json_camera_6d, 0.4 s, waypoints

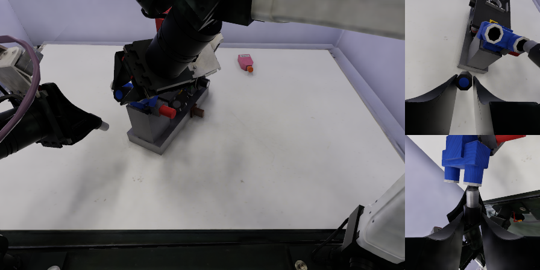R -128 -72 392, -52 26 82, 44 90 -1, 26. L -221 -32 453, 39 -46 80, 91 4 -42, 25. Camera 483, 3 -65 -76
{"right": {"position": [-0.128, -0.072, 0.392], "rotation": [0.736, -0.352, 0.579, 0.435, 0.900, -0.005], "gripper": 0.026}, "left": {"position": [-0.221, -0.032, 0.453], "rotation": [-0.166, -0.885, -0.435, 0.906, 0.038, -0.422], "gripper": 0.025}}

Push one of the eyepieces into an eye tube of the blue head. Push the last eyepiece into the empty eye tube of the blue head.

{"right": {"position": [-0.131, -0.073, 0.397], "rotation": [0.734, -0.354, 0.579, 0.438, 0.899, -0.007], "gripper": 0.000}, "left": {"position": [-0.221, -0.031, 0.453], "rotation": [-0.164, -0.886, -0.434, 0.905, 0.039, -0.423], "gripper": 0.000}}
